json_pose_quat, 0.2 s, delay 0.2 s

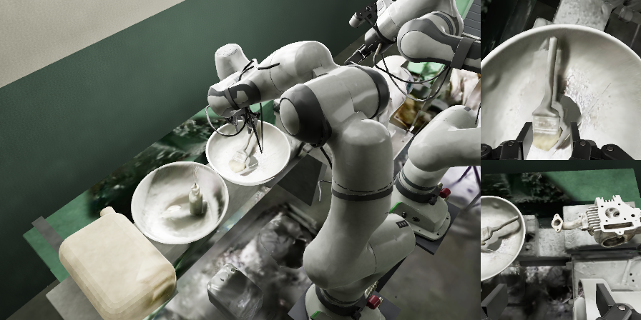R 346 -290 398, 48 0 -88, -1 -100 0, 88. L 566 -31 157, -6 -17 -98, -92 -38 12, 42. Camera -53 671 1070, 44 -48 -76, -74 -67 0
{"right": {"position": [0.346, -0.290, 0.398], "rotation": [0.001, -0.969, 0.007, -0.248], "gripper": 0.088}, "left": {"position": [0.566, -0.031, 0.157], "rotation": [0.087, 0.830, -0.550, 0.024], "gripper": 0.042}}

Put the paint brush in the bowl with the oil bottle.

{"left": {"position": [0.581, -0.052, 0.126], "rotation": [0.094, 0.816, -0.571, 0.014]}}
